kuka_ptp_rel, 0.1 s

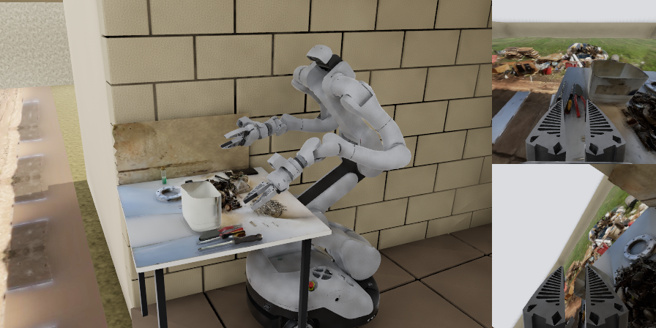R joints -98 -5 -3 -150 62 -22 -2, 438 -59 267, 91 41 -2, 19 -47 -86, 52. L joints 91 26 -8 -153 -47 46 39, 449 279 119, 85 10 -52, 11 -99 0, 54. Camera 987 1681 827, -33 -88 -34, -94 35 0

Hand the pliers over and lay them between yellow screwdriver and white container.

R: GRIP(52.9)
L: PTP_REL {A1 3.41, A2 0.02, A3 -2.59, A4 -1.73, A5 -0.08, A6 -1.30, A7 -1.82}
L: GRIP(54.7)
